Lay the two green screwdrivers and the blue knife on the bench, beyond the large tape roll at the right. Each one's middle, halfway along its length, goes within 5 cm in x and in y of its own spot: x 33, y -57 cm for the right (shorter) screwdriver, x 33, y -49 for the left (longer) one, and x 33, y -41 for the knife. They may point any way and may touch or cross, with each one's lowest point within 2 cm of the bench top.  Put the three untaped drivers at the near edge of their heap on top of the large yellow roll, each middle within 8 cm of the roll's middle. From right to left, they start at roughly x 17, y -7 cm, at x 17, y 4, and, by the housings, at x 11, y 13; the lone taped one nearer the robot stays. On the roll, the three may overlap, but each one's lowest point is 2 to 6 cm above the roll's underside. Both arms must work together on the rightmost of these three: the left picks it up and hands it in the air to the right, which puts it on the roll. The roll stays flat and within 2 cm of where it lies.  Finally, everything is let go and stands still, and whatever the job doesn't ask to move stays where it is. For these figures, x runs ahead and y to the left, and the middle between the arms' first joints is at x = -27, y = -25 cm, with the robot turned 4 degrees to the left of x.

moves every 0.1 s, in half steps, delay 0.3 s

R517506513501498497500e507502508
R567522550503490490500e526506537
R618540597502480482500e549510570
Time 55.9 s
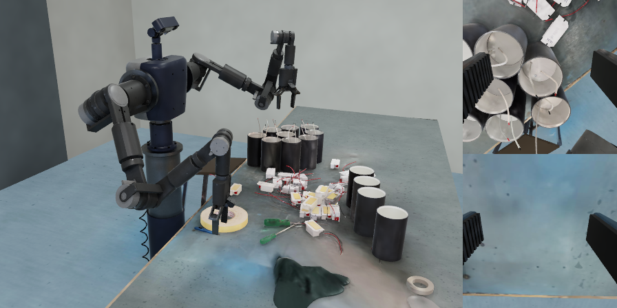C520 R488691587495600503467501406074e431656582 L562632774496600499412496452073e544615810

R657546645500472477500e565510596
R670538676499466473500e571502613
R670522693495462468500e568494616
R647504693493464469500e559488609
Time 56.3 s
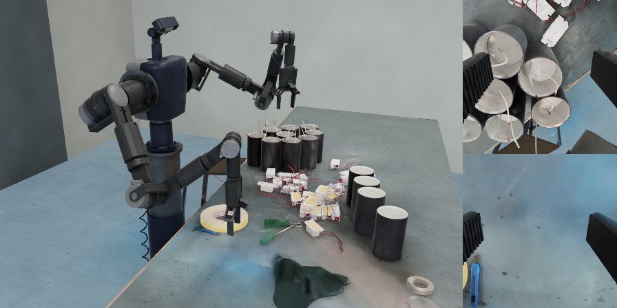C520 R510699602505600502476503403074e438657593 L562632774496600499412496452073e544615810

R614492667495468474500e546486592
R567486610496480484500e528488560
R526490554500490494500e512494528
R507492519
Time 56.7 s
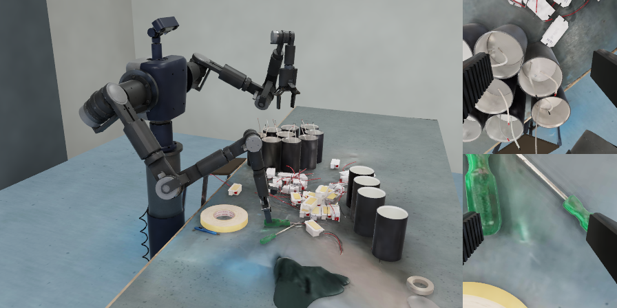C520 R541703638526597501501500400074e449657611 L562632774496600499412496452073e544615810

R505494507
R504496505
R503496508
R503496508
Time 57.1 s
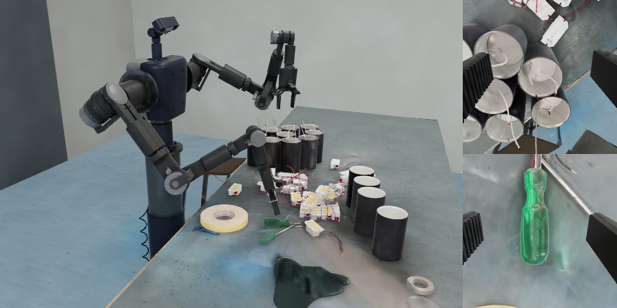C520 R544702644528596501505499400074e451656617 L562632774496600499412496452073e544615810

R503496503
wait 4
R501510502500502500494
R501518502500502500494
R497522503500500500488
R499524503500502500488
R498524501500502500488
R498524501500500500494
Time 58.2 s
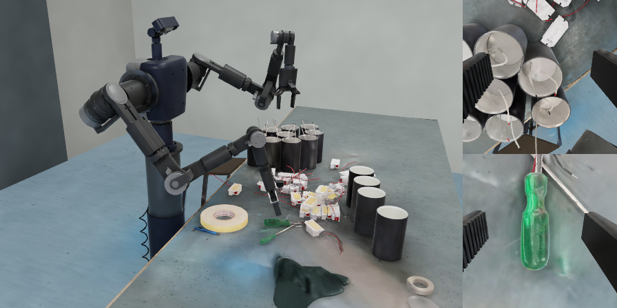C520 R545704644529596501505500400066e451656617 L562632774496600499412496452073e544615810

R498524501
R498524501
R498524501
R498524501
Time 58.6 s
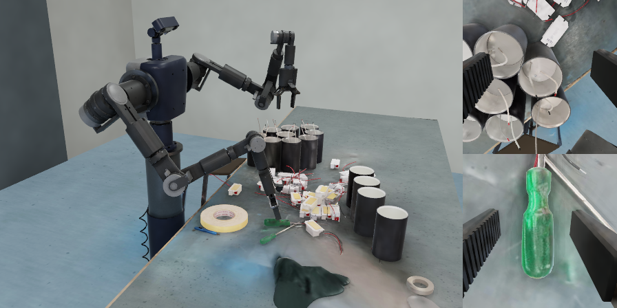C520 R545708645530595501504500400054e449658618 L562632774496600499412496452073e544615810

R498522501
R498522501
R497514499500502500494
R497506499501502502494
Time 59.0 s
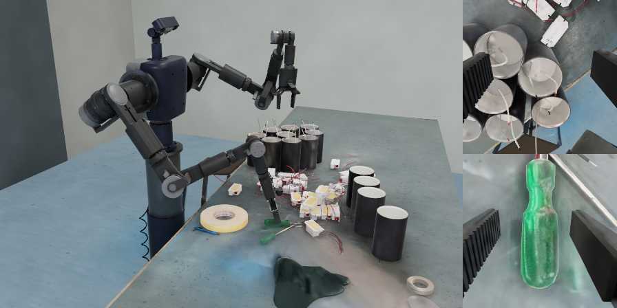C520 R545713645530595501504500400054e448659618 L562632774496600499412496452073e544615810

R498502501501500502488
R500500500500500500488
R500500500500500500488
R500500500500500500488
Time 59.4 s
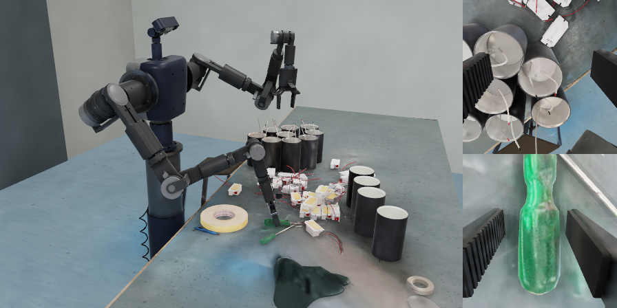C520 R544715645529596501504500400045e447660618 L562632774496600499412496452073e544615810

R500500500500500500488
R500500500500500500488
R500500500500500500488
R500500500500500500494
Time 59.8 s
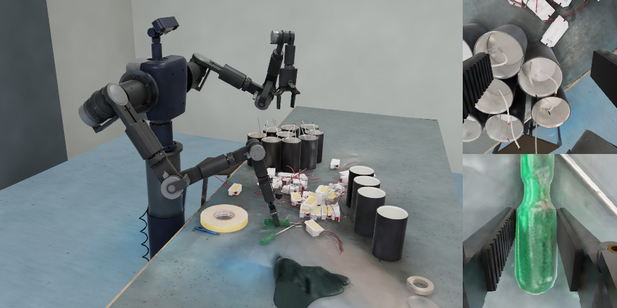C520 R544715645529596501504500400028e447660618 L562632774496600499412496452073e544615810

R500500500500500500494
R500496500500500500494
R500494500500500500504
R494478500499500509500
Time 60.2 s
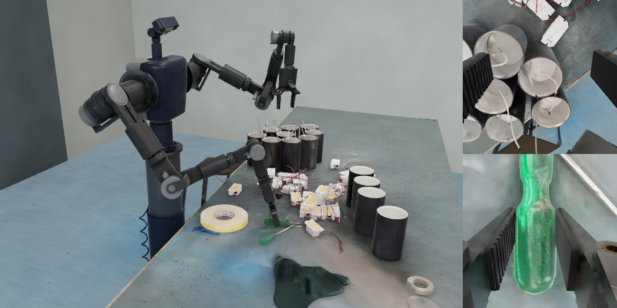C520 R544715645529596501504500400028e447659618 L562632774496600499412496452073e544615810

R489464500499500520500
R468442499499500526500
R444430499499500528500
R439428490500500517500
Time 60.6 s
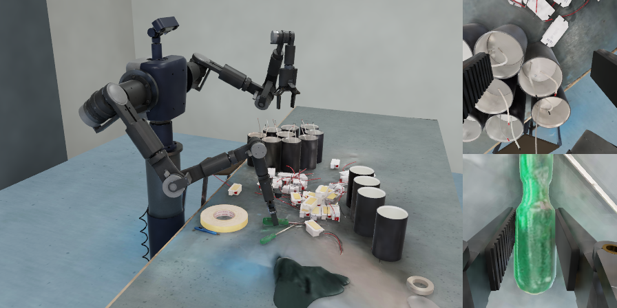C520 R542712644521598500503499400028e451656619 L562632774496600499412496452073e544615810

R437430480499500509500
R452446473499500498500
R467458474501500491500
R483480483500500494500
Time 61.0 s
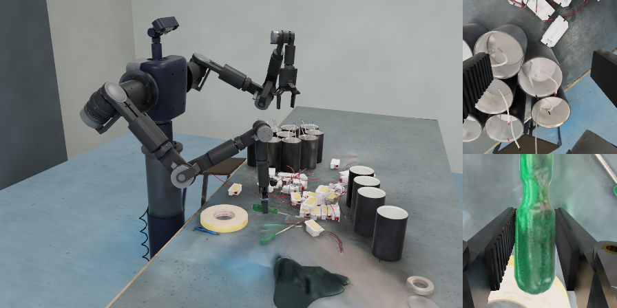C520 R528698643506600500504500400028e456651618 L562632774496600499412496452073e544615810

R495496493
hold
hold
hold
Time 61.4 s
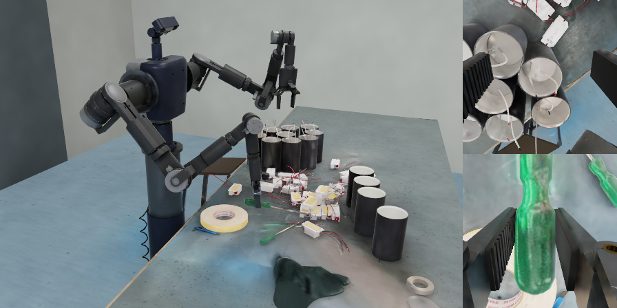C520 R524692639510600500504499400028e453652613 L562632774496600499412496452073e544615810

R498506490502498499500e493506492
R493520462506492498500e473520467
R485534423511486494500e446534439
R475542386510484488500e419544417
R465540362507482485500e400542406
R456530354500480483500e396532406
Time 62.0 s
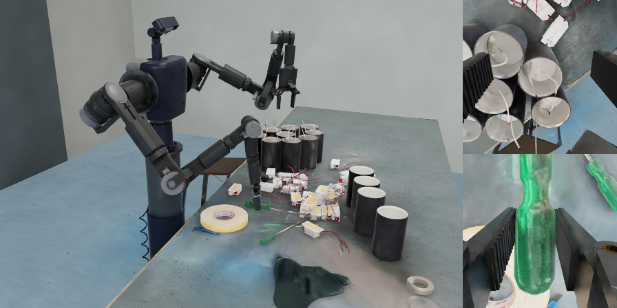C520 R523695633512599506512504401028e447656607 L562632774496600499412496452073e544615810

R456518361494482483500e398520413
R461508387493484486500e415510431
R472504429493492492500e447504460
R486502467e475502484
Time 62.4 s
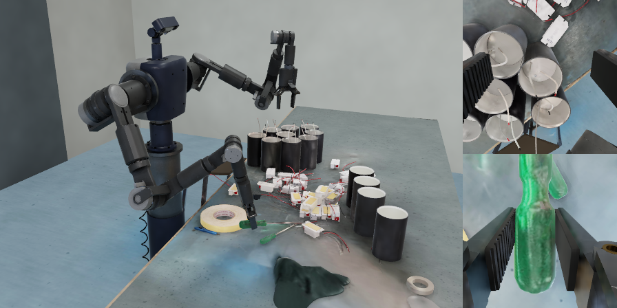C520 R516700606524596511529503404028e431662591 L562632774496600499412496452073e544615810

R495500493
hold
hold
hold
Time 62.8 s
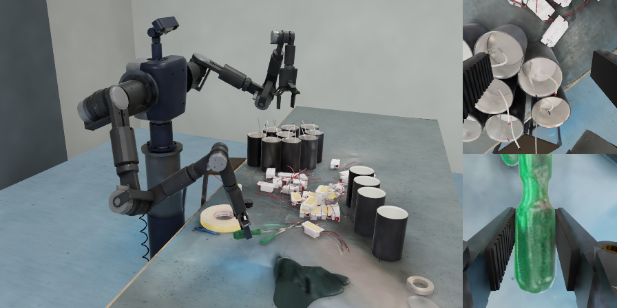C520 R513701596527596509532499405028e422663584 L562632774496600499412496452073e544615810

R500510500
R500520500
R498522501
R498522501
R498522501
R498522501e485498488
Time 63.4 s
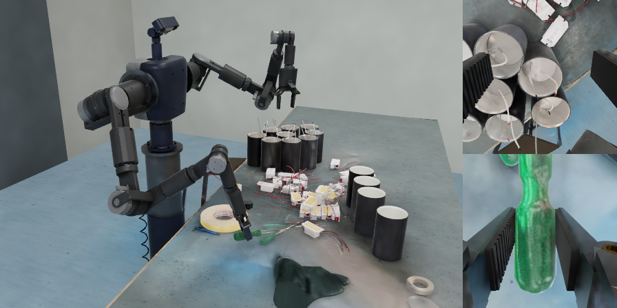C520 R513703596528596509532499405028e421663584 L562632774496600499412496452073e544615810

R500524500e484498486
R498524494
R497522499
R498522501
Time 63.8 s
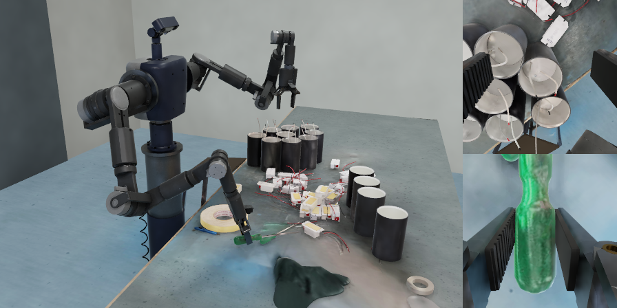C520 R513708597528596509532499405028e418664584 L562632774496600499412496452073e544615810

R498524501
R498524501
R498514501500498500518
R498504501500498500519e495496491
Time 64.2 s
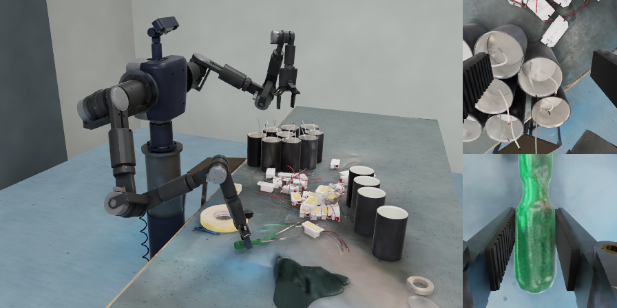C520 R513712596528596509532499405028e417665584 L562632774496600499412496452073e544615810

R500500500500500500515
R499500498500500500505
hold
hold
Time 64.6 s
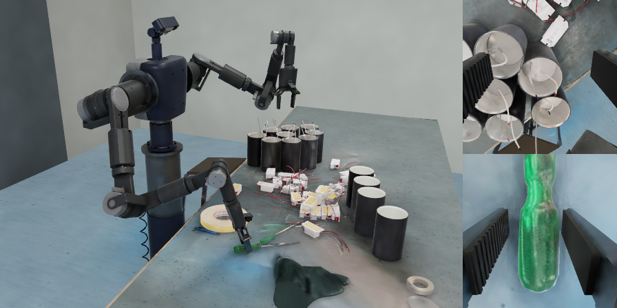C520 R512715597527596509533499406045e415665584 L562632774496600499412496452073e544615810

hold
R500480500
R500460500
R514446510500492500500
R524442519500484500500
R528454519499486498500
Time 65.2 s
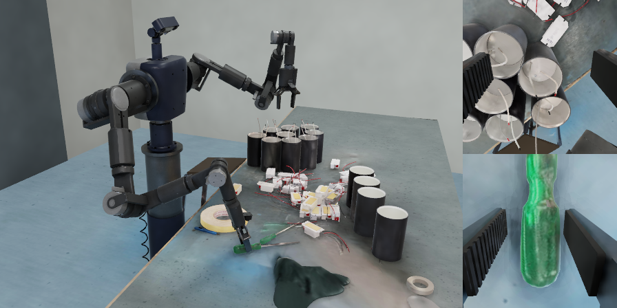C520 R512711597527596509533500406045e417664583 L562632774496600499412496452073e544615810

R526470518499488498500
R512486510500492500500e513484489
R505496502e502490489
hold
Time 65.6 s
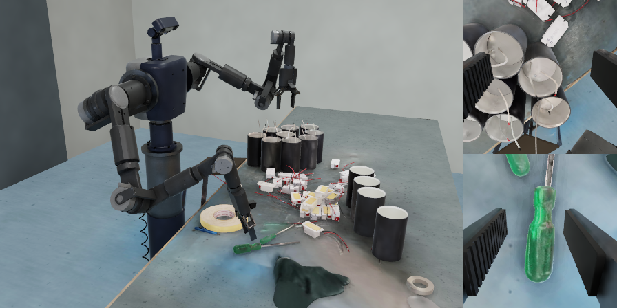C520 R517702600526596511542499409045e424660581 L562632774496600499412496452073e544615810

hold
hold
R509500507502494499500e508498504
R534502528502480499500e533492516
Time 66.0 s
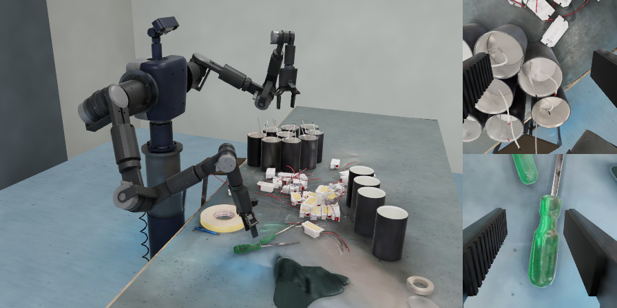C520 R517702601526596513544500410045e427658581 L562632774496600499412496452073e544615810

R559504551500466500500e562482531
R570500568500456500500e576474538
R565498568502458499500e573470537
R545494548502474499500e548478527
R518496521500490500500e521490511
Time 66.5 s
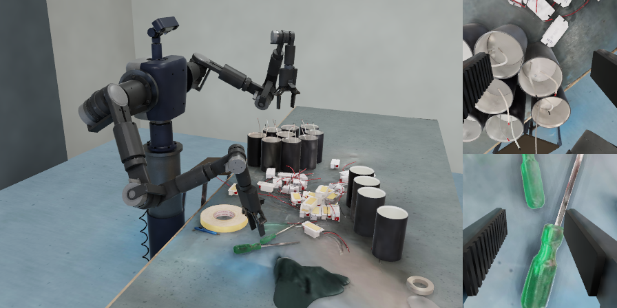C520 R527703609522596518564500423045e434656585 L562632774496600499412496452073e544615810

R505498507
hold
hold
hold
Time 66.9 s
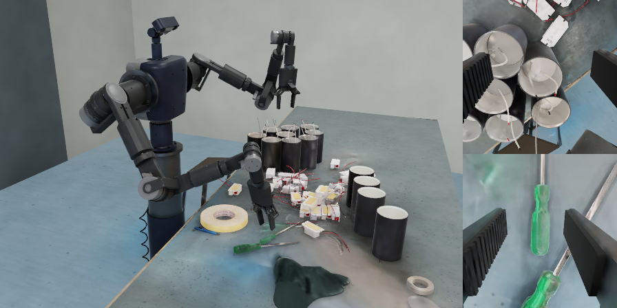C520 R532703615520596521572500431045e442653589 L562632774496600499412496452073e544615810

R502510499500502500496
R504522499
R503526501500504500500
R501526502
R500526500
R500526500500502500500
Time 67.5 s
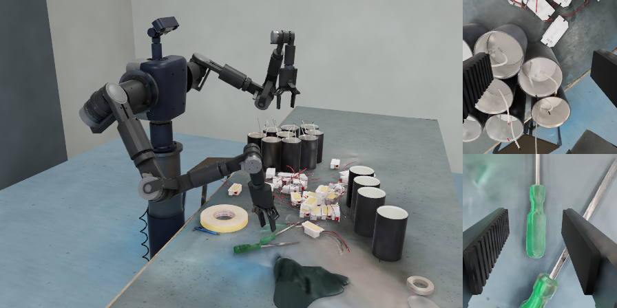C520 R533705615521596520571499430041e441653589 L562632774496600499412496452073e544615810

R498528501
R499526503
R499526503
R498524501
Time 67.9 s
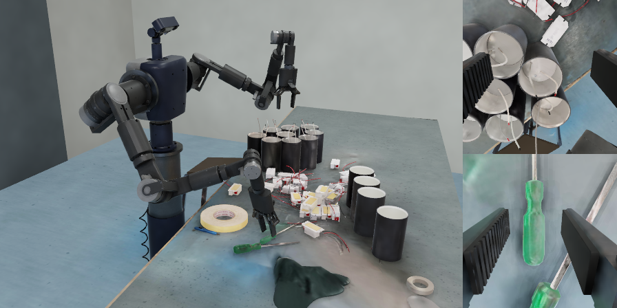C520 R534711615521596520570499429041e440655590 L562632774496600499412496452073e544615810

R498514501501500502494
R498506501500500500494
R501500502500500500488
R500500500500500500488
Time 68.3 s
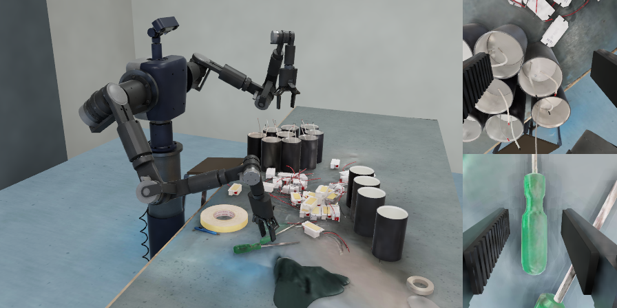C520 R533715615521596520570500428039e438656591 L562632774496600499412496452073e544615810

R500500500500500500488
R500500500500500500488
R500500500500500500488
R500500500500500500490
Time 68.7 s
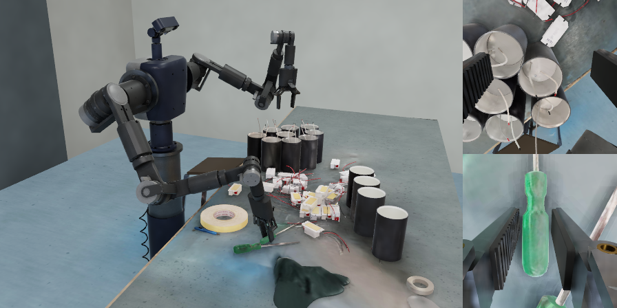C520 R533715615521596520570500428021e438657591 L562632774496600499412496452073e544615810

R500500500500500500494
R500500500500500500494
R500496500500500500494
R500494500500500500504
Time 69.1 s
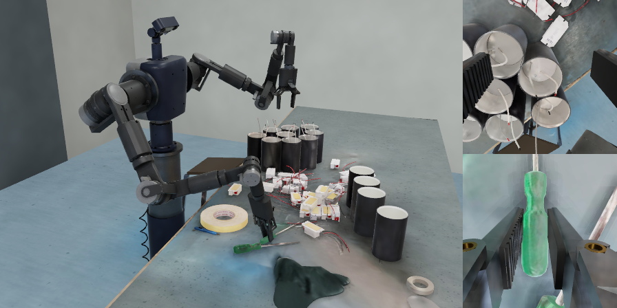C520 R533715615521596520570500428018e438657591 L562632774496600499412496452073e544615810

R496478495494500506500
R490462491486500514500
R477442472481500518500
R460430455478500521500
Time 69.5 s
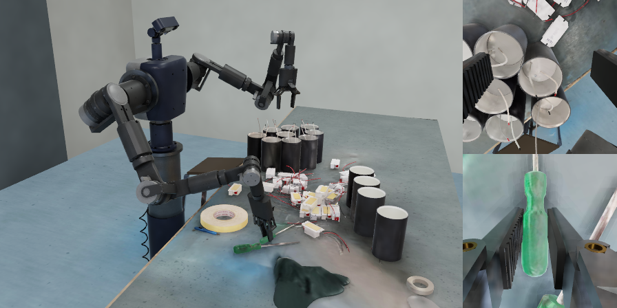C520 R532714614518597518570500429018e440655591 L562632774496600499412496452073e544615810

R457428445485500512500
R455430442493500505500
R461446444499500498500
R473458455504500494500
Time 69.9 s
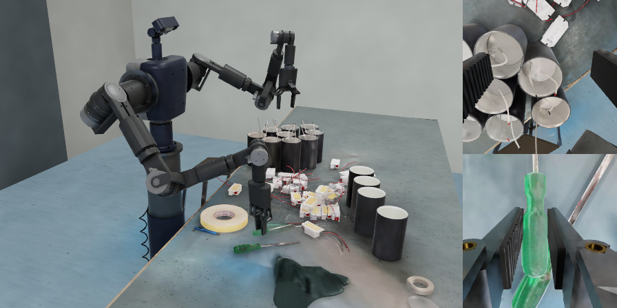C520 R524701607505600506570500429018e445648588 L562632774496600499412496452073e544615810

R486480473
R494496489
hold
hold
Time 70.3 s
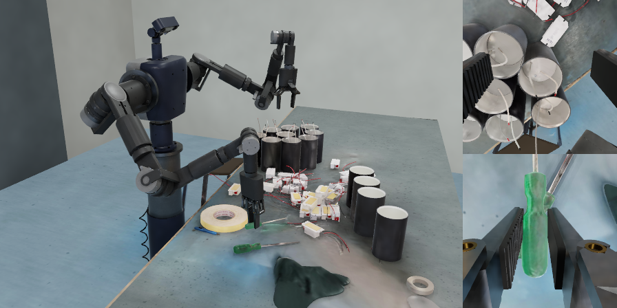C520 R518692598507600506570500428018e443645581 L562632774496600499412496452073e544615810

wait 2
R496512489503504497500e484508491
R483536459509516490500e439526467
R463558422516528486500e390538442
R446560398515532484500e361534433
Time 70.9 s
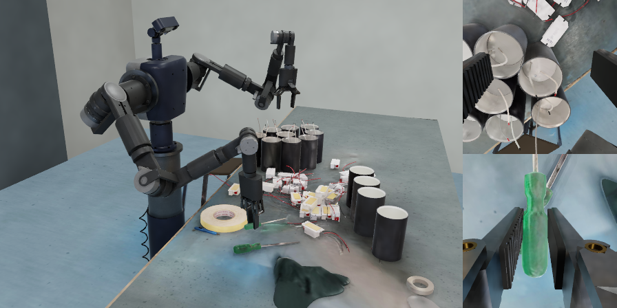C520 R518693598508599508570500428018e437647578 L562632774496600499412496452073e544615810

R442546400508528487500e368520442
R454528427503520490500e407506459
R477512466501508497500e458502483
R492504490
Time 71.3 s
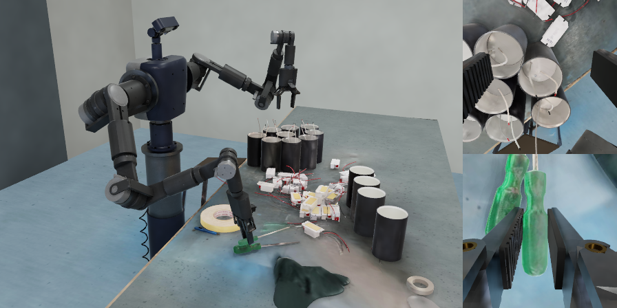C520 R511703582523596515554500416018e420651569 L562632774496600499412496452073e544615810

hold
hold
hold
R500508500
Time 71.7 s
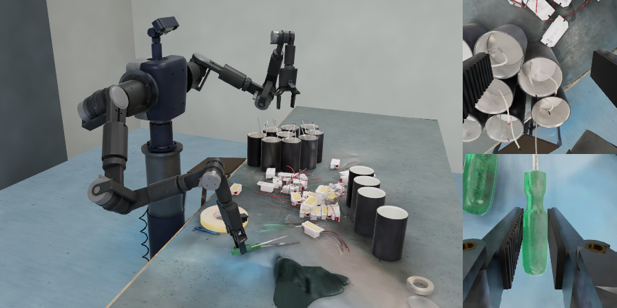C520 R507705577525596514551500414018e411652566 L562632774496600499412496452073e544615810

R500518500
R498522501
R498522501
R498520501
R499520503
R501522502
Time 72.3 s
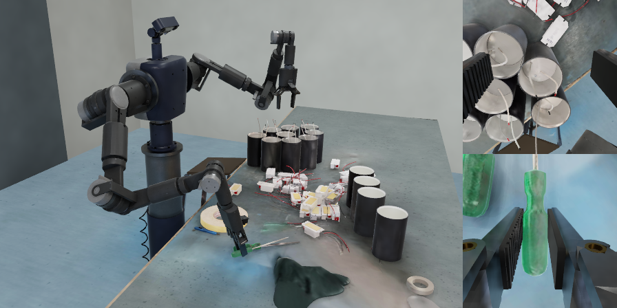C520 R508707577525596515551500414018e411653566 L562632774496600499412496452073e544615810

R501522502
R498522501
R498520501
R498512501500500500518
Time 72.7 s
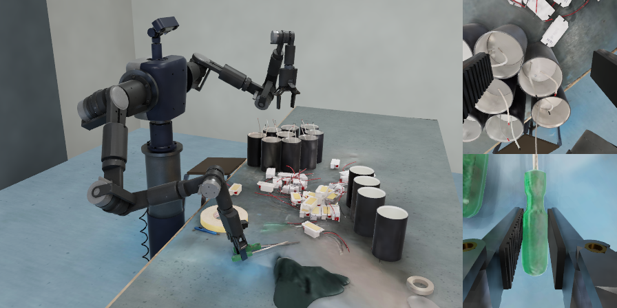C520 R508712577525596515551500414018e410655567 L562632774496600499412496452073e544615810

R498504501500500500518
R500502500500500500515
R500500500500500500505
hold
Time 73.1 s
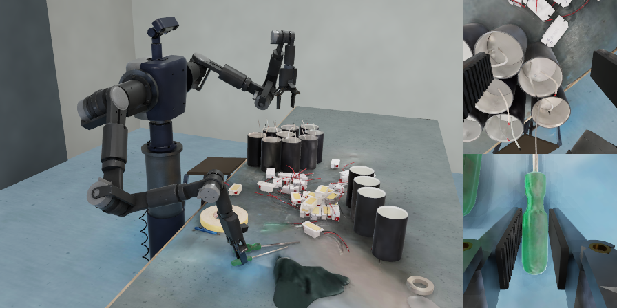C520 R508714577525596515550500414032e409655568 L562632774496600499412496452073e544615810

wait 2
R500472500
R499444503500502500500
R492432520499516498500
R481434537499530498500
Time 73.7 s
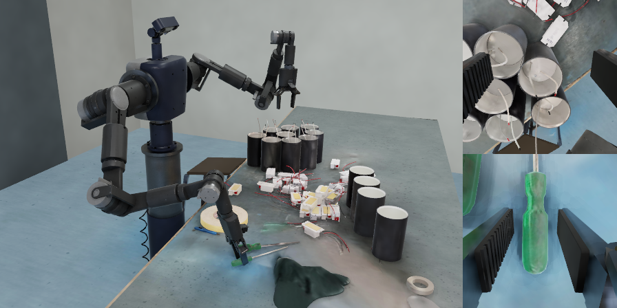C520 R507713578524596515551501414035e409655568 L562632774496600499412496452073e544615810

R478440544497532499500
R477446547497530499500e502498499
R478448551499530498496e487414424
R474450546500530500500
